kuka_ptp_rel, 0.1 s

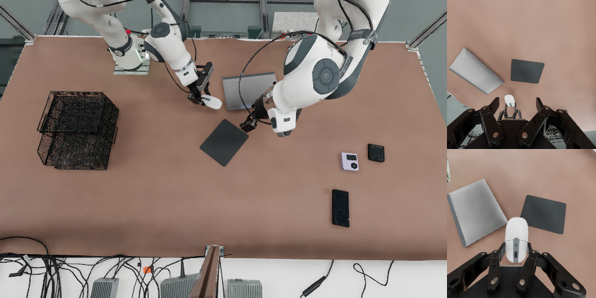R joints 18 10 35 -144 0 174 -16, 323 -62 131, 14 36 -92, 92 -38 -1, 55. L joints -25 17 -6 -99 -24 114 -83, 494 112 282, -20 -34 -92, 87 -50 -1, 87. Camera 837 26 931, -32 0 -95, -1 100 0

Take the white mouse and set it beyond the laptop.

R: PTP_REL {A1 0.54, A2 0.42, A3 0.18, A4 -1.57, A5 0.01, A6 1.93, A7 -0.26}
R: GRIP(15.2)
L: PTP_REL {A1 -0.26, A2 -0.02, A3 0.29, A4 -0.02, A5 -0.09, A6 -0.01, A7 0.05}
L: GRIP(87.9)
